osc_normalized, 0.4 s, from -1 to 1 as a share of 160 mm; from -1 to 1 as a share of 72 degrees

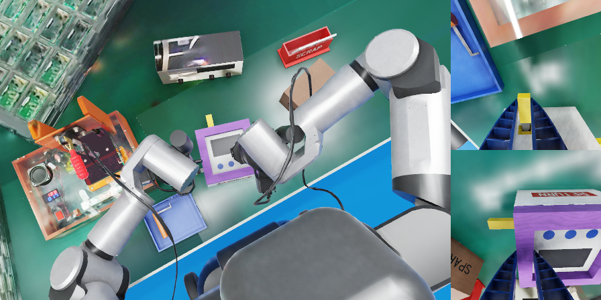R 290 -140 106, 18 -4 -98, 28 96 1, 22. L 319 50 53, -1 -4 -100, 96 -28 0, 16. Camera 179 2 1071, 14 -8 -99, -49 -87 0

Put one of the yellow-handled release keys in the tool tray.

[0.000, 0.000, 0.000, 0.000, 0.000, 0.000, 1.00, -0.237, 0.375, -0.023, -0.003, -0.002, 0.108, 1.00]
